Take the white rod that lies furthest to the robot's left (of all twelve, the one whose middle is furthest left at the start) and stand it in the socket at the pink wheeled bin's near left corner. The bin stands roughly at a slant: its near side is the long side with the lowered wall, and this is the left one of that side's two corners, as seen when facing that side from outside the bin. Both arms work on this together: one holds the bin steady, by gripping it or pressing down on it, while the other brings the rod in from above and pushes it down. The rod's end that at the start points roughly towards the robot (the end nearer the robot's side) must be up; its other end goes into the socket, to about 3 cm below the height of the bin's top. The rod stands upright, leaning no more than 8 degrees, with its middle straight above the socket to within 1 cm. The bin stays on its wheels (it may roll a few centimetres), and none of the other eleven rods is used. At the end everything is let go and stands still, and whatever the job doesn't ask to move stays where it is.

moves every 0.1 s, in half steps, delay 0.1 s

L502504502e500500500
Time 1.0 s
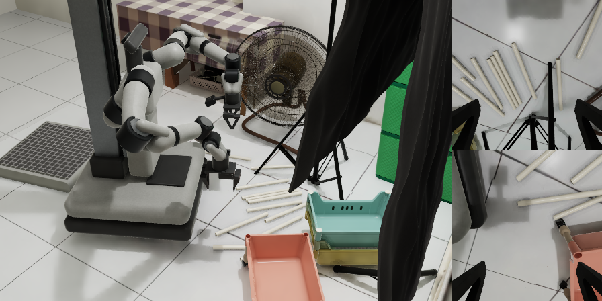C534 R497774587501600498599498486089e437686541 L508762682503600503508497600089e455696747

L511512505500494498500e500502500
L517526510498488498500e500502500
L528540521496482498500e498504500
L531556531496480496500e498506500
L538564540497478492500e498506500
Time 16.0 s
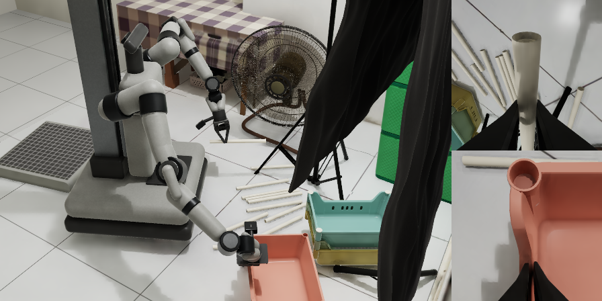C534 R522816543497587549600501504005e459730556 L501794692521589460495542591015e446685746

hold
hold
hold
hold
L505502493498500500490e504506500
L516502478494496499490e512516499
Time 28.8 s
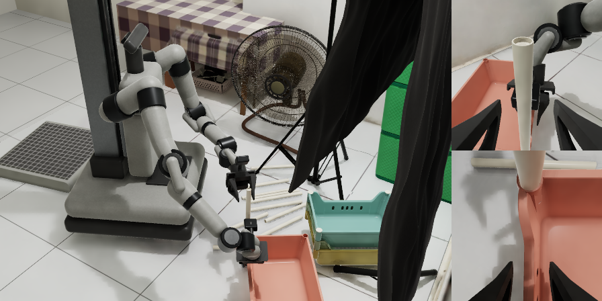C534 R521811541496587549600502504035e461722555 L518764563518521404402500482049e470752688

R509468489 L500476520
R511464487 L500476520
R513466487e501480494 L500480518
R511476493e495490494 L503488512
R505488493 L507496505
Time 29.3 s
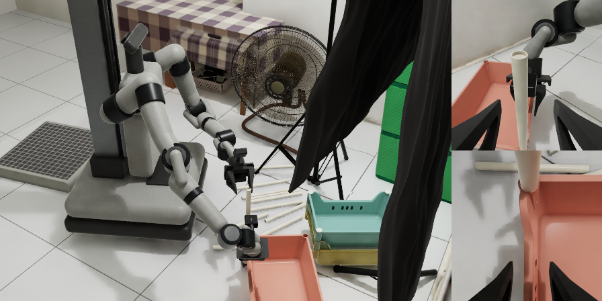C534 R521806540496587549600502504035e463717555 L516759566517521404402500482049e470751692

R508492497 L506500503
R510492499 L504498504
R510492499 L504500504
R510492499 L504498504
R508494499 L504498502
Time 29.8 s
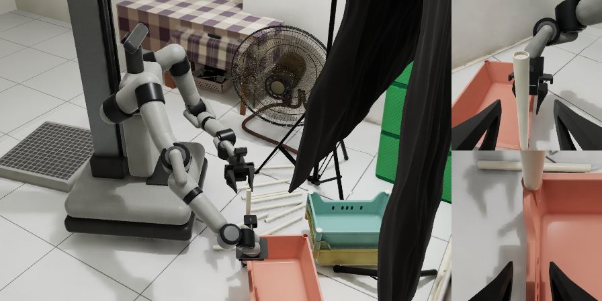C534 R521806539496587549600502504035e463717554 L517759567518521404402500482049e470751692

R506496499
hold
hold
hold
hold
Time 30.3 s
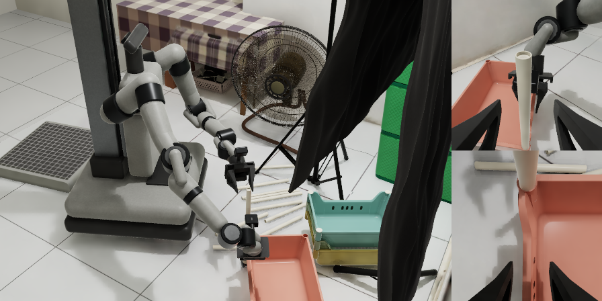C534 R522805539497587549600501504035e463717554 L517759567518521404402500481049e471751693

hold
hold
hold
hold
hold
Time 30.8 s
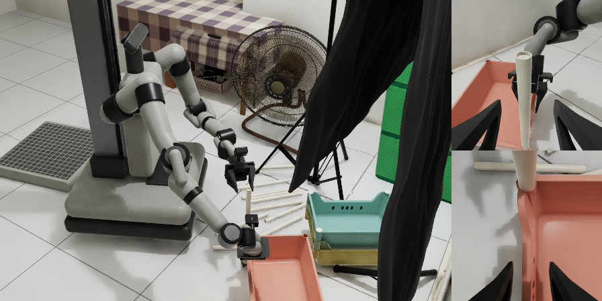C534 R522805539497587549600501504035e463717554 L517759567518521404402500481049e471751693

hold
hold
hold
hold
hold
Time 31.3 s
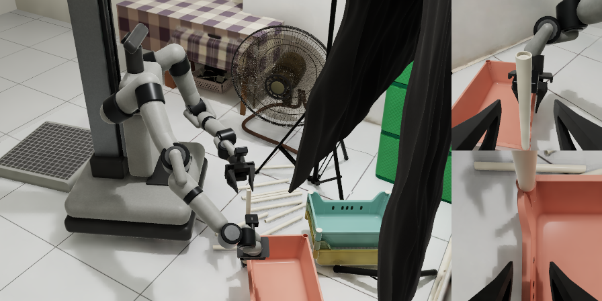C534 R522805539497587549600501504035e463717554 L517759567518521404402500481049e471751693

done
